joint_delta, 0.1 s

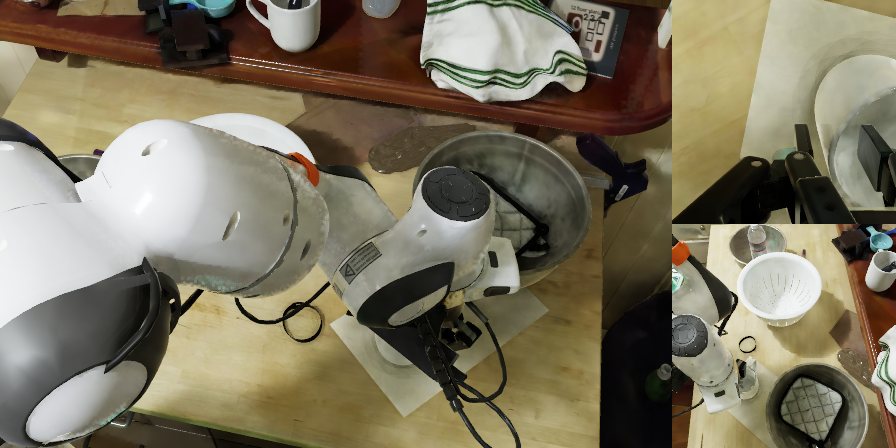R joints -15 3 -19 -143 3 149 -17, 398 -265 90, 3 -1 -100, 34 94 0, 34. Camera -53 -310 1025, 51 20 -84, 37 -93 0

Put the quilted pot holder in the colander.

R499428499525456401533501
